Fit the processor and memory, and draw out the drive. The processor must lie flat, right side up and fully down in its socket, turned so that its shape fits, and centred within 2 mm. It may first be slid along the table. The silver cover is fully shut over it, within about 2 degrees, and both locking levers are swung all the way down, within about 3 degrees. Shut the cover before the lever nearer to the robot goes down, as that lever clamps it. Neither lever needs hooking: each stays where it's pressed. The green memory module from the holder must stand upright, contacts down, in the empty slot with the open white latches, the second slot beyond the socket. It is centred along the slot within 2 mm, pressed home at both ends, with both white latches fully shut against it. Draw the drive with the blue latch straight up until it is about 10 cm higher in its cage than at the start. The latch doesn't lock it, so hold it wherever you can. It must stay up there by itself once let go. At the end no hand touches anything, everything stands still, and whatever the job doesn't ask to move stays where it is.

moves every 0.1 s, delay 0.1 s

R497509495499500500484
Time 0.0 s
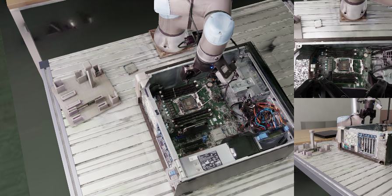C560 R545748415496599511595500531083

R495518490498499499484
R491534481496499498460
R487547474494498497460
R485555469493498497460
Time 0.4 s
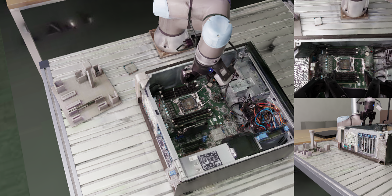C560 R544752413497599509595500532067

R483560466492498497460
R485554470493498497460
R487546474494498497460
R491532483496499498471
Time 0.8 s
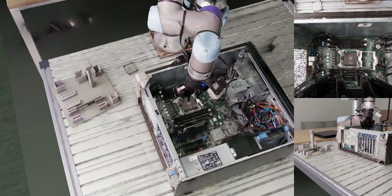C560 R541765405499600503594500533027

R494520490497499499474
R497511495498500499488
R498506498
R499503499
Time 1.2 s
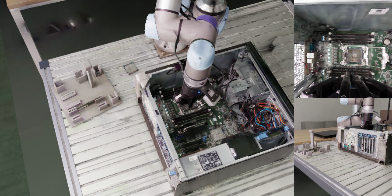C560 R539771402500600500594500534000

R499502499
hold
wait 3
R500511500
R499521501
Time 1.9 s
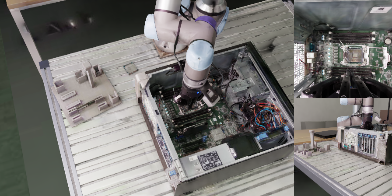C560 R539771401501600500594499534000

R499529502
R498534502
R498534504
R497533506
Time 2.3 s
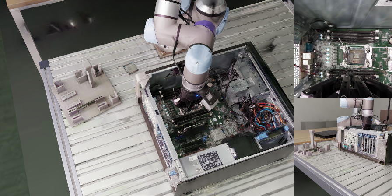C560 R538777402501600500594499534000

R498526505
R498520504
R499513503
R500508502
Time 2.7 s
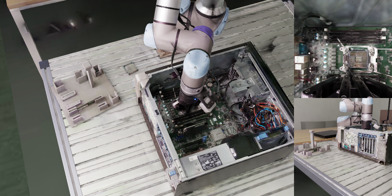C560 R538784403501600500594499534000

R500504501
R500502501
hold
hold
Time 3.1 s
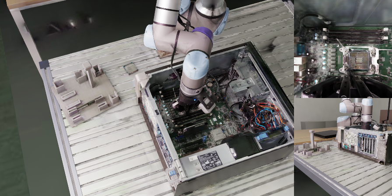C560 R538786403501600500594499534000

hold
hold
R500501500
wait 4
R500488500
R500475501
R499452501501499500500
R498431500
R497416500500498501500
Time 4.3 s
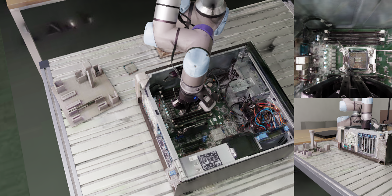C560 R538781403501600500594499534000

R497406501
R494406504
R492409507500498500500
R483419518500497500514
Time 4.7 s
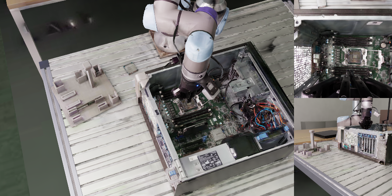C560 R537760403500600501594499535000

R475428526500497500510
R464445538500496500525
R457459546499495500525
R447474556499495500529
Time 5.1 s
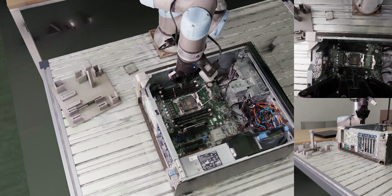C560 R531743409500600501593499538012

R441485564500494500531
R435493571500494500528
R432497575500494500526
R430499577500494500512
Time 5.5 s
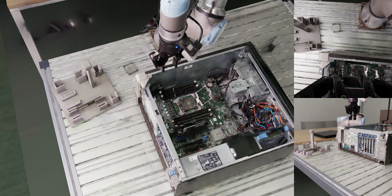C560 R516738423500600500591500542041

R430500578500494500510
R434502574500494500500
R439505569500495500500
R446516562500495500500
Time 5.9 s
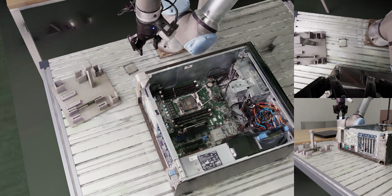C560 R499738441500600500589500546052

R451527556500495500500
R462543544500496500500
R470555534500497500500
R481570522
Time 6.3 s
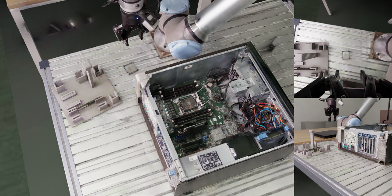C560 R487744454500600500587499550052

R489580513
R494587507500498500500
R498590503
R500579501
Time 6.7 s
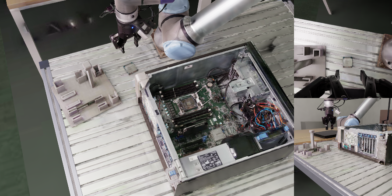C560 R483762458500600500586500551052

R501567501
R502546500
R502529500
R501515500
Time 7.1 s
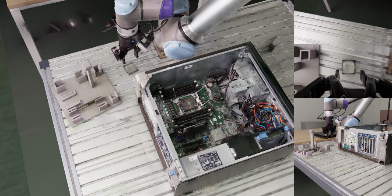C560 R482778458500600500586500552052

R501507500
R501503500
hold
hold
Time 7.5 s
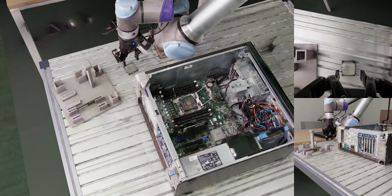C560 R483781458500600500585500552052

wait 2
R500512499
R499524499500499500500
R499531499
R499534499
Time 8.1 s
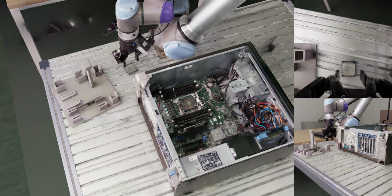C560 R483784458500600500585500552052

R500529500
R500524500
R501516500
R501510500
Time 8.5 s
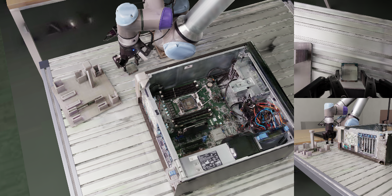C560 R482791458500600500585500553052

R501505500
R500503500
hold
hold
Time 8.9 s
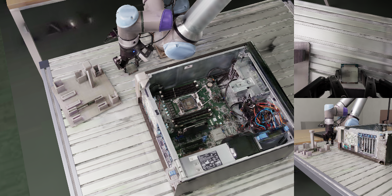C560 R483792458500600500585500553052

hold
hold
hold
hold
R500500500500499500479
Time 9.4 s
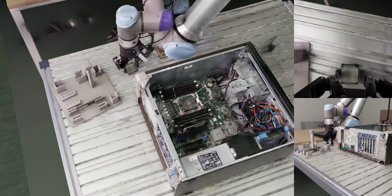C560 R482793458500600500585499553052

R500500501500499500479
R500499501500499500479
hold
R500500501500500500488
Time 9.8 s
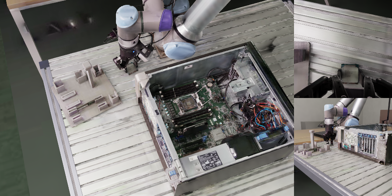C560 R482793458500600500585500553043

R500500500500500500488
R500500500500500500488
hold
R500487500500503500490
R500474500500505500490
R500450500500509501490
R499430500500513501490
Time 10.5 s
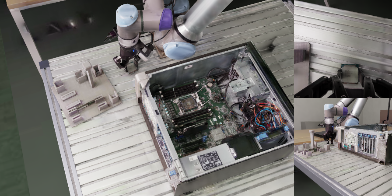C560 R483791458501600500585499552043

R500412500500516501490
R500400500500518500490
R502398500500518500490
R503399500500518500490
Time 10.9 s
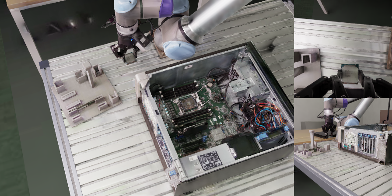C560 R482772458500600500591500542043

R509407495500518500490
R515414490500519500490
R528428480500528500490
R539440471500537501490
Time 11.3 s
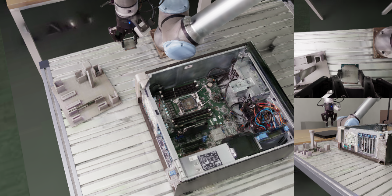C560 R483749457501600500596499527043

R550458462500543501490
R559473456500547501490
R567484449500550500490
R555491459500540500490
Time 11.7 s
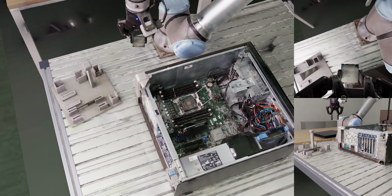C560 R494738449500600500600500495043

R561495454500542500490
R548497464500533500490
R556498457500538500490
R562499452500542500490
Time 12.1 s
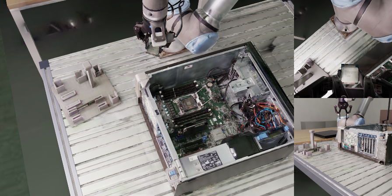C560 R507737439500600500593499462043

R552499460500535500490
R556499457500538500490
R559500455500540500490
R560508454500545500490
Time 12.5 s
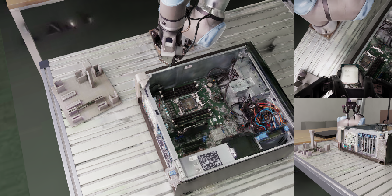C560 R520737429501600500577499436043

R561516453500549501490
R552532460500540501490
R544546466500530501490
R531562477500519500490
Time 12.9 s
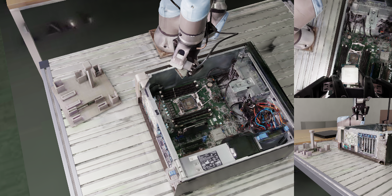C560 R534741418500600500549500413043

R520574486500512500490
R511581493500508500490
R506585497500506500490
R503581500500504500490
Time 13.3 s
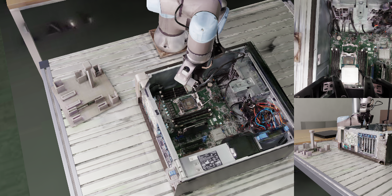C560 R540757414500600500537500407043

R502576501
R501565502
R501555502
R501538502
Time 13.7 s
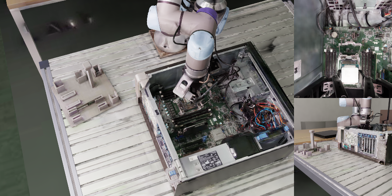C560 R540776414500600500534500406043

R501524501
R500513501
R500506500
R500502500
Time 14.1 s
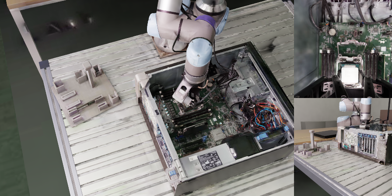C560 R541783414500600500534500406043

hold
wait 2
R500503500
R500506500
R500508500
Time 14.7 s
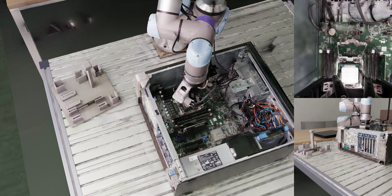C560 R541784414500600500534500406043

R500508500
R500506500
R500504500
R500502500
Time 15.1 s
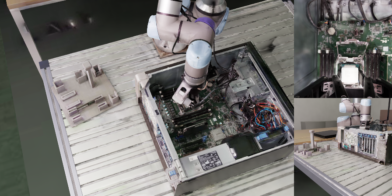C560 R541785414500600500534500406043

hold
hold
hold
hold
R500499500500500500514
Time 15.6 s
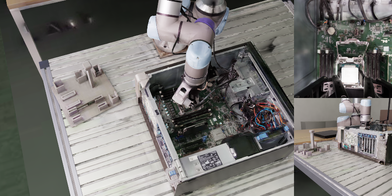C560 R541786414500600500534500406043

R500499500500500500509
R500493500500500500509
R500488500500500500509
R500488499
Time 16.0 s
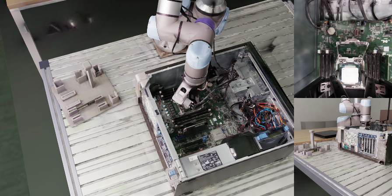C560 R541786414500600500534500406052

R499490499
R499493499
R499496499
R499497499
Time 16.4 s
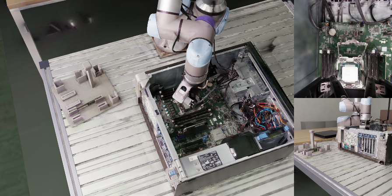C560 R541783414500600500534500406052

R500498499
R500498499
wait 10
R502489501500495500492
R504477501500489500492
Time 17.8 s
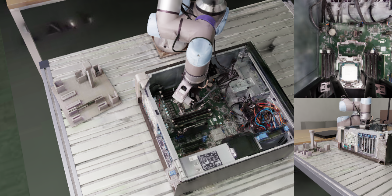C560 R541783414500600500534500406052

R510465503500481500482
R514457505500476500483
R521460507501462500477
R526465510502450499477
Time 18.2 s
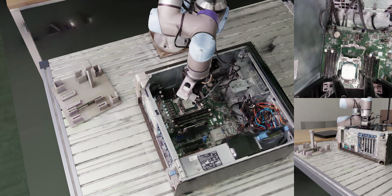C560 R543776414500600500546500411039

R532473512503439499473
R537480514504432499473
R541487515504429499478
R545493516504428499480
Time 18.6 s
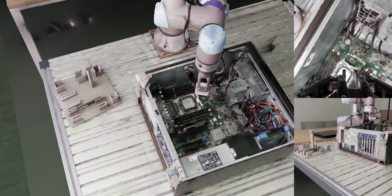C560 R550768417500600502581501442014

R546498517504431499492
R547503517504433499493
R540511515503441499500
R533518512503449499500
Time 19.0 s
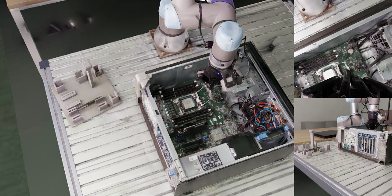C560 R561767421499600505600501496000

R519524507502464499500
R507529503501477499500
R501524502501487500500
R498517501501494500500
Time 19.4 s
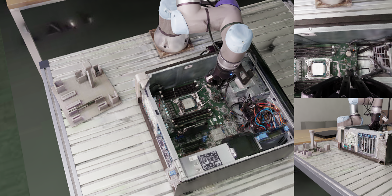C560 R567772422498600506595500530000

R498511501501497500500
R498506501
R499504501
R499502501
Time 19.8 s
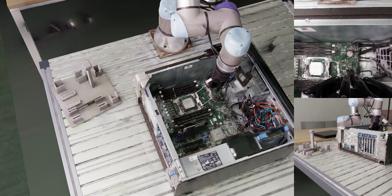C560 R566775423498600507594500534000

R499502501
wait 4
R492498498
R484494495
R477487492
R472481490
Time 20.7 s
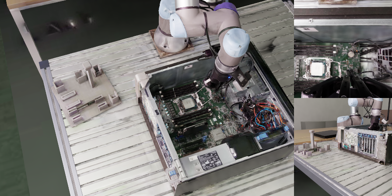C560 R565775422498600507594500534000

R467480488
R464481487
R461487486
R460492486
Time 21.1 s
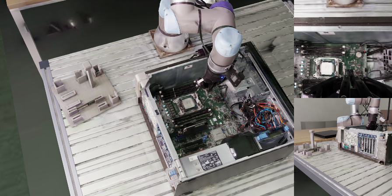C560 R557771420498600507594499534000

R460499485
R460505486
R462513486
R464519487
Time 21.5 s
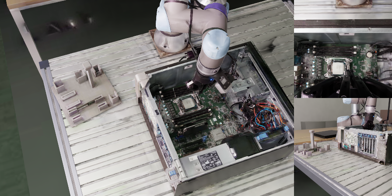C560 R548770416498600507594499534000

R468526489
R472531491
R477533493
R482534494
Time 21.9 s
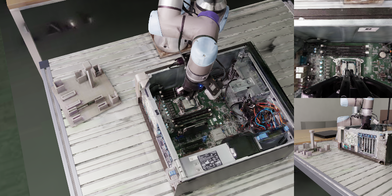C560 R540776413498600507594500534000

R488529496
R492523498
R496515499
R498509500
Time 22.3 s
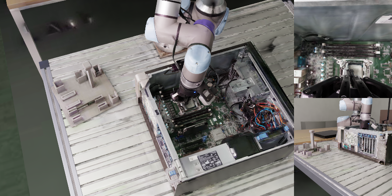C560 R537783412498600507594500534000

R499505500
R499502500
hold
hold
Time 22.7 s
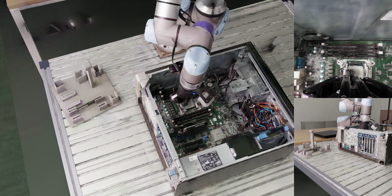C560 R536785412498600507594500534000

hold
R495490499
R490479499
R477470497
R466464493
R460466493
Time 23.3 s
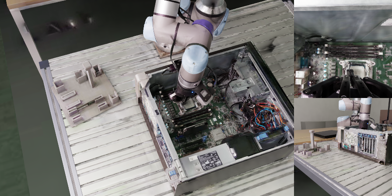C560 R534781412498600507594499534000

R458470493
R463477502
R469482511
R482487518
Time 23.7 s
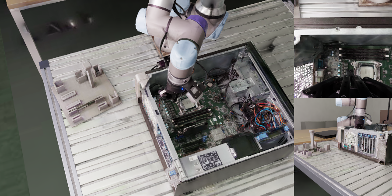C560 R524774411498600507594499534000

R494490523
R509493523
R521495520
R530499518
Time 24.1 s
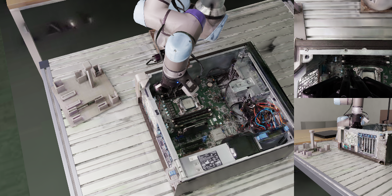C560 R522772415498600507594500534000

R535503516
R537510515
R537515514
R533522512
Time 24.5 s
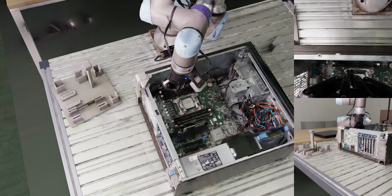C560 R529772419498600507594500534000

R530526510
R524531508
R520534506
R514529505
